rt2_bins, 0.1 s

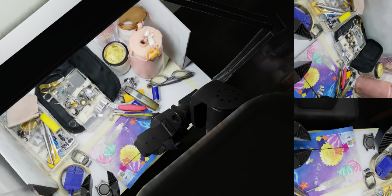R 205 -52 52, 3 43 -90, 100 -8 -1, 16. L 233 109 94, 65 -42 -63, -54 -84 0, 41. Camera 144 26 1007, 17 -16 -97, -68 -74 0

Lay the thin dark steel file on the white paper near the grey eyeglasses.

0 129 130 127 128 129 129 214 127 128 128 128 128 128 142
